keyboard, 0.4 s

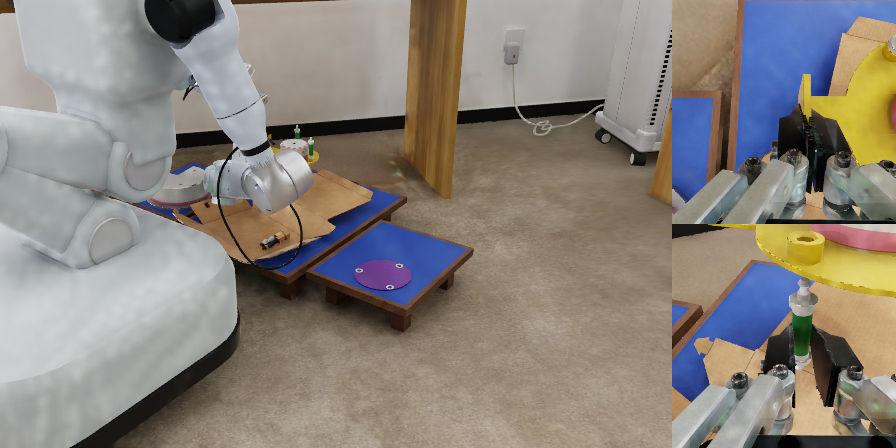R -165 753 1746, 33 34 88, 94 0 -35, 11. L -193 690 1831, 35 79 50, 82 0 -58, 4. Camera 959, 0 46 89, 100 0 0

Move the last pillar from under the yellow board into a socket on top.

R> a10 s5 x11 L> x4
